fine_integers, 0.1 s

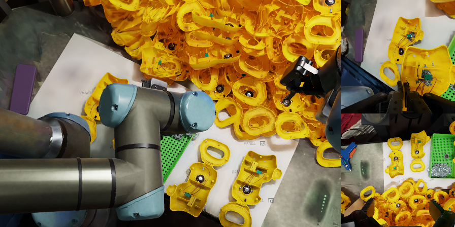R 371 -105 425, -1 0 -100, 0 100 0, 87. L 232 241 150, -12 56 -82, 36 -75 -56, 4. Camera 73 5 998, 27 16 -95, 50 -86 0
37071,-10472,42494,43,-31353,-45,8702,23183,24053,14996,-24810,-5191,95,394

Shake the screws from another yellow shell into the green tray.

37071,-10472,42490,59,-31354,-53,8727,22177,20957,15874,-21962,-4531,375,7
